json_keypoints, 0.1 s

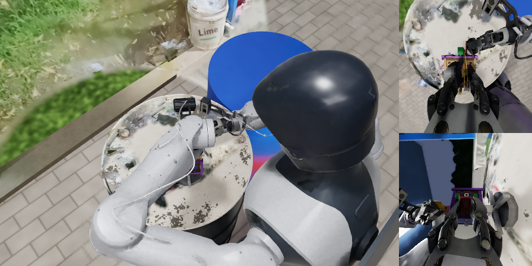R 441 -41 131, 41 91 4, 0 5 -100, 22. L 404 4 220, 39 -30 -87, -63 -78 -1, 8. Camera -13 398 1192, 36 -37 -86, -72 -70 0
{"right": {"points": [391.7, -150.3, 126.6, 441.1, -41.9, 152.4, 441.0, -40.0, 110.5]}, "left": {"points": [356.9, 40.3, 324.8, 394.8, -6.7, 220.2, 412.7, 15.4, 220.6]}}

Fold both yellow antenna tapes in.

{"right": {"points": [390.6, -149.0, 125.6, 439.5, -39.9, 139.6, 439.3, -39.1, 119.6]}, "left": {"points": [356.9, 40.3, 324.7, 394.6, -7.1, 220.1, 412.9, 15.6, 220.5]}}
